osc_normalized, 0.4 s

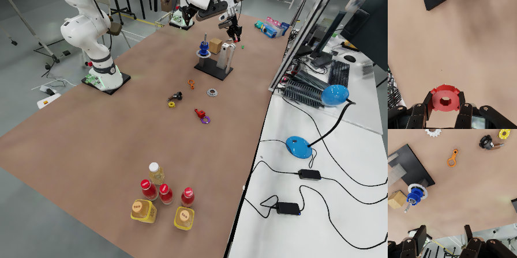R 484 -336 444, -39 41 -82, -55 -82 -15, 60. L 597 265 129, 53 -6 -84, -78 35 -52, 40. Camera 834 -1081 767, -20 53 -83, 89 44 6

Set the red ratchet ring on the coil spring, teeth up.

[-0.036, 0.264, -0.096, 0.068, 0.203, -0.090, -0.34, -0.164, -0.188, 0.142, -0.132, -0.155, 0.017, 1.00]
